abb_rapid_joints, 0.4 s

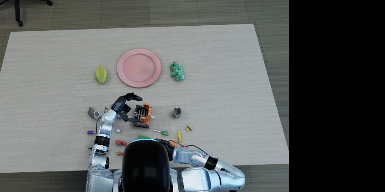R joints -14 -62 44 -39 -84 -17 -2, 132 -56 95, -1 -1 -100, -13 99 -1, 6, tips -50 77 116, -46 88 124, -62 41 42. L joints -37 16 -5 18 3 13 -23, 319 29 134, -22 -94 -25, 97 -22 -1, 89, tips 13 33 133, 15 135 130, 45 43 58. Camera -10 0 1082, 38 0 -92, -4 -100 -1
T_ROB_R: MoveAbsJ [-14.4,-62.4,43.7,-39.2,-83.6,-17.3,-2.1], vmax, fine, tool0;
T_ROB_R: g_MoveTo 5.5;
T_ROB_R: Set_thumb [-50.3,77.2,116.4];
T_ROB_R: Set_index [-46.3,88.2,123.9];
T_ROB_R: Set_middle [-62.2,40.8,41.8];
T_ROB_L: MoveAbsJ [-37.2,16.2,-5.1,17.8,2.7,12.8,-23.4], vmax, fine, tool0;
T_ROB_L: g_MoveTo 88.7;
T_ROB_L: Set_thumb [12.9,32.6,132.7];
T_ROB_L: Set_index [15.3,135.4,130.4];
T_ROB_L: Set_middle [45.4,42.9,58.2];

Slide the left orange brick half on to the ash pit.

T_ROB_R: MoveAbsJ [-14.5,-62.4,38.0,-40.9,-62.6,-12.2,0.6], vmax, fine, tool0;
T_ROB_R: g_MoveTo 0.0;
T_ROB_L: MoveAbsJ [-20.4,17.8,3.1,10.2,-8.6,0.4,-30.9], vmax, fine, tool0;
T_ROB_L: g_MoveTo 93.8;
T_ROB_L: Set_thumb [12.8,33.2,132.8];
T_ROB_L: Set_index [15.1,134.7,130.5];
